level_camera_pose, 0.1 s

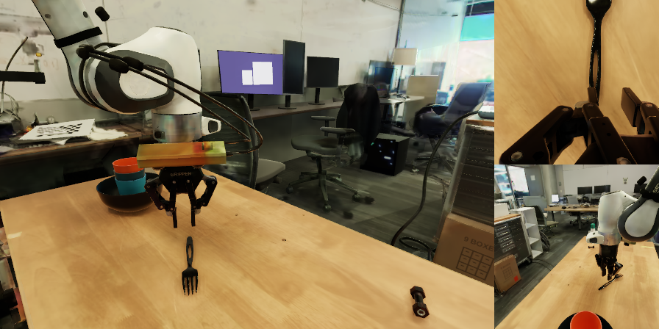R -125 282 508, 0 100 -1, -98 0 -19, 27. Camera 351, 0 31 95, 100 -1 0
R469571377500600499402500481027

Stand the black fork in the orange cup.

R471576375500600500402500480026
